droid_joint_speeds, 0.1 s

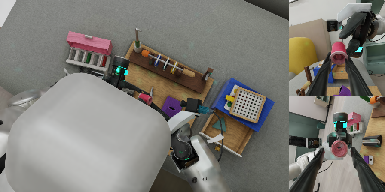R joints -29 -42 53 -31 104 -18 15, 220 -4 184, 36 88 -30, 25 -41 -88, 40. L joints -26 22 -43 22 3 -36 -63, 225 17 172, 12 -90 43, -96 -21 -16, 20. Camera 114 -53 1007, 14 8 -99, 49 -87 0

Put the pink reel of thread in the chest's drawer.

[0.00, 0.02, 0.02, 0.01, -0.02, -0.01, 0.00, 0.12, 0.00, 0.00, 0.00, 0.00, 0.00, 0.00, 0.00, 1.00]
